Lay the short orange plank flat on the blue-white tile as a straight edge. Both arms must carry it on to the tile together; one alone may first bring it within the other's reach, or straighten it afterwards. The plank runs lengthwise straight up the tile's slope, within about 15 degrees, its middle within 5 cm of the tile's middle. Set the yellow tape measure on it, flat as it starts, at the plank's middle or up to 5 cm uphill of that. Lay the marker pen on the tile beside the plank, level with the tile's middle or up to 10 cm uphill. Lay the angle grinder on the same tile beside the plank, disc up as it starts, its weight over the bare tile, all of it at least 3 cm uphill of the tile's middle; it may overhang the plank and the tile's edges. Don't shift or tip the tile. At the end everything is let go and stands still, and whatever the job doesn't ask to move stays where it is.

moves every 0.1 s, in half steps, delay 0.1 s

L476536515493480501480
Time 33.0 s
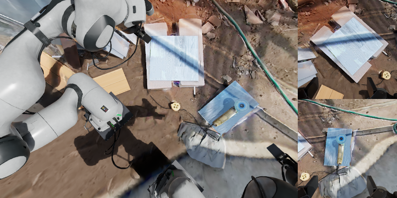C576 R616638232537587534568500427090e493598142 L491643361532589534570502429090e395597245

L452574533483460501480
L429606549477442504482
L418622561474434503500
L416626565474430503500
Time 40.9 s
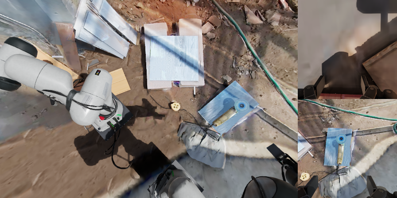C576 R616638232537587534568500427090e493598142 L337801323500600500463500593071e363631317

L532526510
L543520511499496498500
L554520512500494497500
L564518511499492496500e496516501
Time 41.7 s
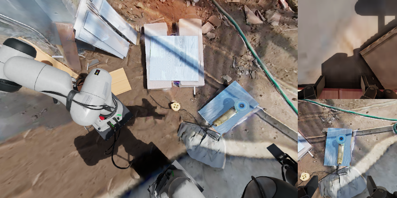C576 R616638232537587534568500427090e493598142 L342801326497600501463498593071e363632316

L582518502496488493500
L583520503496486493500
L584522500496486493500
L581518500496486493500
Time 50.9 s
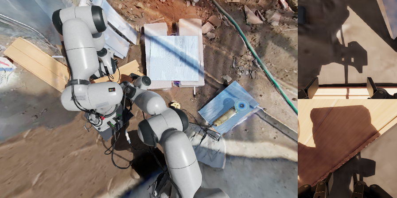C576 R453793341456589511587546482040e513654258 L415796393492598517588499547090e425631368

L494518502
L494518502
L494518502
L494518502
L494518502
L497518503
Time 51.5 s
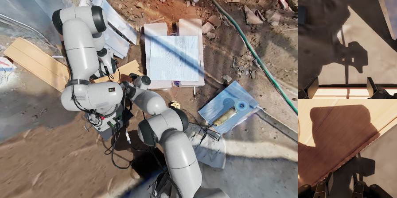C576 R453793341456589510587545482040e513654258 L415796393491598517587500548090e426632368

L500516503
L500510503
L498504501
hold
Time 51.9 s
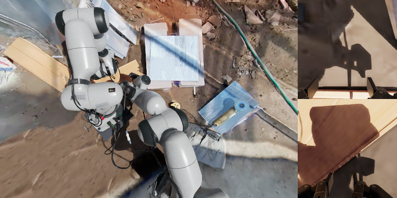C576 R453793341456589510587545482040e513654258 L415799394490598516587501549090e427634368

L496496501
L497494500
L497494500
L496494498
L496494498
L496494498
L496494498
L496494498
R500502503 L493496498
R498508504 L489502499503502500500
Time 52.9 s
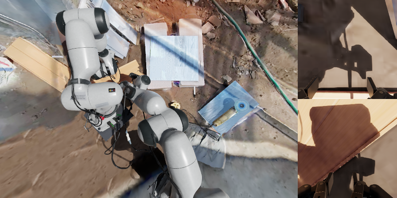C576 R453793341456589510587545482040e513655258 L415799394490598516588501548090e427634369

R497512505 L486508499
R494516505 L484514500
R492518506 L483520501
R491518508 L483522504506502498500
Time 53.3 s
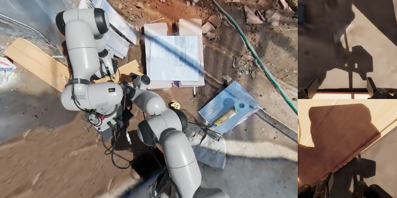C576 R452795342456589510588545482040e513657258 L413800393489598516588502548090e426635369

R492516506 L487524506506502498500
R494512505 L492524506506502498500
R497510503 L499522508
R497516500 L504520507
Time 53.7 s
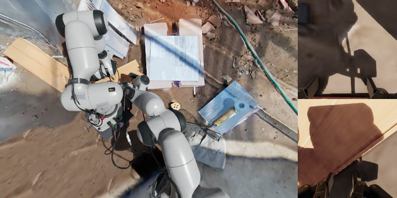C576 R451796342456589510587545482040e512659257 L411802393488598517588502548090e424638369

R497518500 L509522498499502496500
R496520498 L514520491496502493500
R497524497 L517518483491500489500
R501522494 L521518475487498487500
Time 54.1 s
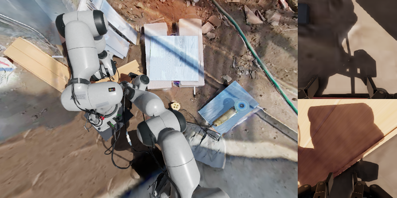C576 R450796343456589510587545482040e512660257 L411802393488598517588502548090e424637369

R505516493 L523514465483494486500
R505520493e497514497 L527510457480492483500
R502520493 L530508449480488483500
R503520495 L533506443479486481500
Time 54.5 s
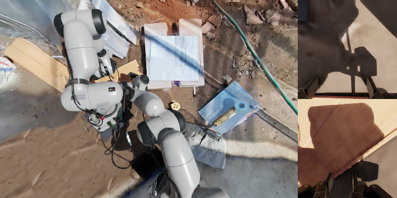C576 R450796343456589510587545482040e512660257 L411802392492599512587502550090e423636368

R505518493 L534504441479484481500
R505518493 L536500436477484482500
R505516493 L536494436480486485500
R505516493 L534490438483486486500
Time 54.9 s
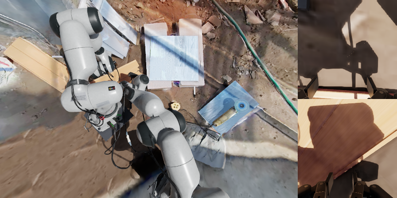C576 R450796343456589510587545482040e511660257 L412802389496600504584501554090e420633367

R506514492 L534488441484488487500
R506514492 L536486444488488489500
R506514492 L534482448491490492500
R506512492 L539484444491492492500
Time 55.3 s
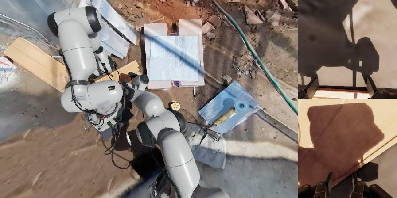C576 R450796343456589510587545482040e511660257 L413802386498600501583501556090e419632367

R508512494 L539488444491492492500
R508512494 L539488444491492492500
R509508492 L539490444491492492500
R509506492 L539494444491492492500
R511504491 L539496444491492492500
R500500500 L500500500500500500500
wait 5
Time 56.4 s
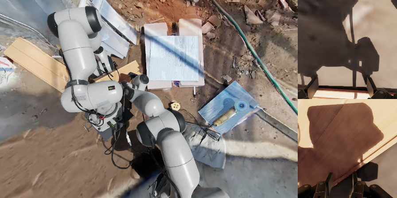C576 R450796343456589510588545482040e511660257 L413802386498600501583501556090e419632367

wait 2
R500502503500510503500 L514506488492504494500
R498506504500522503500 L525512474484508487500
R492502509503520503500 L536516462481508487500
R485498513504514502500 L546518452481504487500
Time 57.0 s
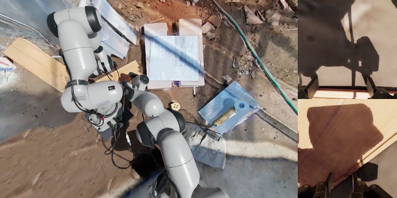C576 R450796344456589511586545478040e511660257 L413803386500600499585501553090e419632367

R476490518507510505500 L554522439483502486500
R468482524509506505500 L565524428483502486500
R457472533512506508500 L576526416479502484500
R448464541513506510500 L587526404477502482500
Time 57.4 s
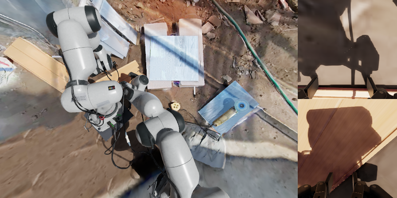C576 R450796344457589512586545475040e510661256 L414802386500600497585501552090e419631366

R441456544515506511500 L587524404477502482500
R433448548516504513500 L587520404477502482500
R433438548516504513500 L584510404477500482500
R432428549516502513500 L583502402477500482500
R430418548514498514500 L577492399477496482500
R429410546516494516500 L573484394477492482500
R427400543516490516500 L569472390477488482500
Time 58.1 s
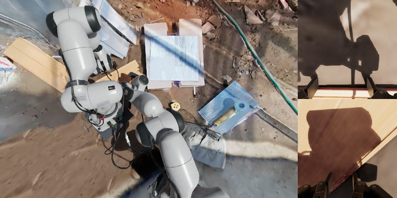C576 R450796345457589513586545475041e510660256 L413802386501600497585501553090e418631366

R427390540516486516500 L570460387477486482500
R430378538514486517500 L573442387477486482500
R432370534511486517500 L580430386477488482500
R438360531511490517500 L587420388477492482500
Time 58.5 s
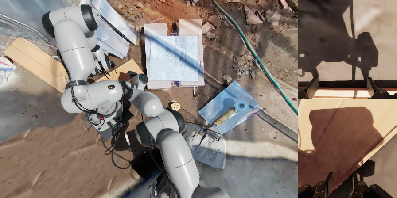C576 R448791346455589512586546480041e511657257 L409799385501600497582501558090e416627364

R439354527511492517500 L594414391477494482500
R440356524511494517500 L596414391477498482500
R440358522511494517500 L595416389477498482500
R439368520511494517500 L595428389479500484500
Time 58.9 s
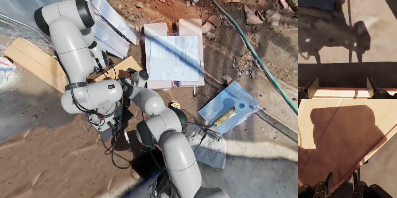C576 R449783347455588512586547481041e512650257 L408791385501600497580501559090e416620362

R437378519511496517500 L594438388479500484500
R437396519511496517500 L594456388479500484500
R436410520511496517500 L595472389476500484500
R437420521511496517500 L594482391476500484500
